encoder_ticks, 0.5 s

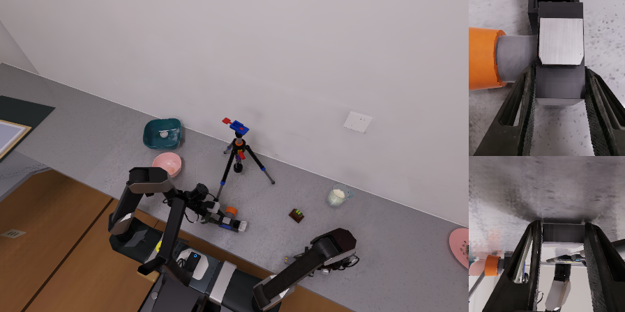R joints -43 126 -58 51 25 29, 191 -412 14, -11 60 -79, -98 -18 0, 27. L joints -51 119 -38 -43 -23 24, 214 -46 56, 8 -82 -57, -100 -9 0, 32. Camera -161 -277 1152, 54 24 -81, 41 -91 0
1563,3480,1386,2633,2337,2379,27,1471,3397,1616,1558,1789,2319,32

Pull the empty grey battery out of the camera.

1566,3480,1388,2630,2341,2385,40,1471,3397,1616,1558,1789,2319,0
